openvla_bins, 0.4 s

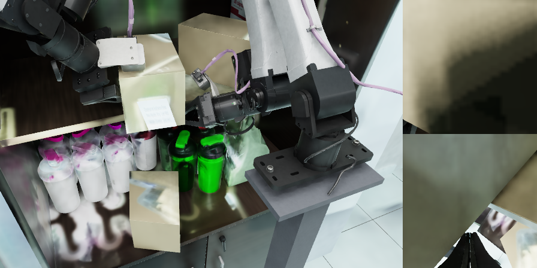R -47 -34 711, -94 22 25, 26 1 97, 0. L -173 -112 644, 29 22 93, 15 95 -27, 85. Camera 830, 3 -79 -61

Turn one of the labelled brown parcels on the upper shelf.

126 125 137 126 130 127 0 123 124 134 128 125 129 240
